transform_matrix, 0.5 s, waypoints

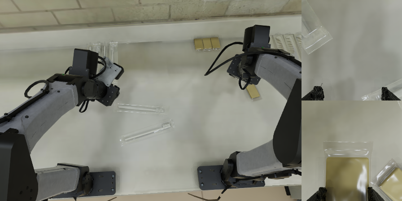R 342 -329 66, 35 -29 -89, -57 -82 4, 34. L 300 142 63, 36 -25 -90, -58 -81 0, 47. Camera -12 7 702, 39 0 -92, -5 -100 -2
right matrix: 0.742 -0.569 0.355 0.342 -0.492 -0.821 -0.289 -0.329 0.456 0.040 -0.889 0.066; gripper: 0.034
left matrix: 0.730 -0.582 0.359 0.300 -0.525 -0.813 -0.252 0.142 0.439 -0.004 -0.899 0.063; gripper: 0.047

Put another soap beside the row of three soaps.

right matrix: 0.864 -0.053 0.501 0.435 -0.045 -0.999 -0.029 -0.281 0.502 0.002 -0.865 0.061; gripper: 0.000
left matrix: 0.504 -0.819 0.274 0.235 -0.714 -0.574 -0.402 0.086 0.486 0.007 -0.874 0.073; gripper: 0.049
